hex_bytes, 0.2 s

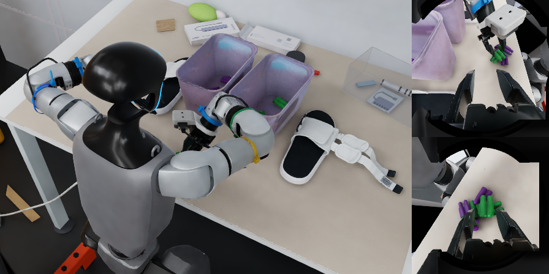R -50 892 764, -56 79 -25, -11 23 97, 39. L -127 816 866, 73 58 -36, -44 -1 -90, 41. Camera 929, 0 74 68, 100 0 0

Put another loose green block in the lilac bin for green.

7EC81385E7EB7F880E8868008008008008008007D1
